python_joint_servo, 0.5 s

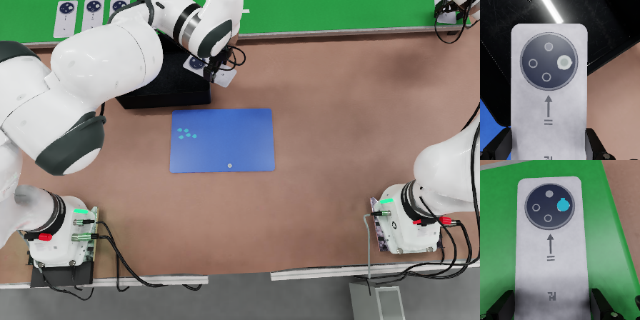R joints -17 42 -7 -99 26 158 -33, 694 -811 55, 34 -6 -94, -17 -99 0, 77. L joints -86 36 40 -99 -18 124 -98, 434 43 131, 5 12 -99, 85 -52 -2, 73. Camera -158 -8 1029, 31 -1 -95, -4 -100 0
right.servo_j([-0.296, 0.730, -0.115, -1.720, 0.448, 2.763, -0.574])
right.gripper.move(0.077)
left.servo_j([-1.497, 0.632, 0.696, -1.727, -0.322, 2.168, -1.708])
left.gripper.move(0.073)

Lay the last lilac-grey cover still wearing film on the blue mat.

right.servo_j([-0.293, 0.725, -0.118, -1.723, 0.445, 2.752, -0.570])
right.gripper.move(0.060)
left.servo_j([-1.379, 0.612, 0.675, -1.746, -0.285, 2.244, -1.373])
left.gripper.move(0.060)
